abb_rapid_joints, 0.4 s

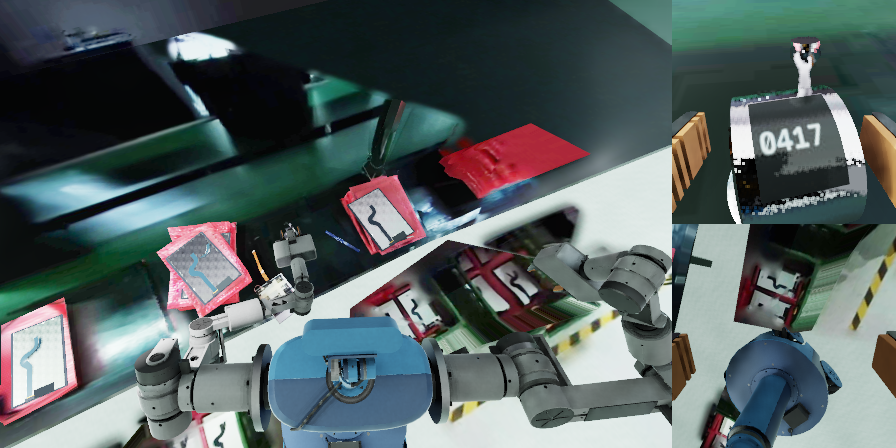R joints 65 9 -113 -57 -130 -92, 213 -489 374, 26 2 -96, -67 -72 -19, 68. L joints 42 89 -63 19 76 -104, 552 178 32, 90 21 -38, 23 -97 0, 58. Camera -81 23 1202, 49 -1 -87, -4 -100 -1
T_ROB_R: MoveAbsJ [65.1,8.7,-112.9,-57.3,-130.1,-92.0], vmax, fine, tool0;
T_ROB_R: g_MoveTo 68.0;
T_ROB_L: MoveAbsJ [42.1,89.2,-63.2,19.0,76.3,-104.2], vmax, fine, tool0;
T_ROB_L: g_MoveTo 57.6;

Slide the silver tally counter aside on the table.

T_ROB_L: MoveAbsJ [42.0,89.2,-63.2,19.0,76.2,-104.3], vmax, fine, tool0;
T_ROB_L: g_MoveTo 20.9;
